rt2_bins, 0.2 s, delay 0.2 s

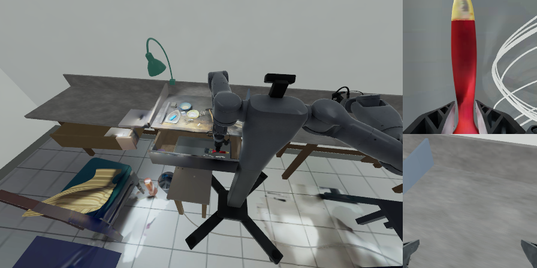R 350 -408 261, 76 30 -57, 35 -93 -2, 82. L 191 207 -121, 3 0 -100, -100 0 -3, 17. Camera -533 233 810, 69 9 -72, 13 -99 0

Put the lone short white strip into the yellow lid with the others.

0 128 128 128 128 128 128 2 128 128 128 128 128 128 171
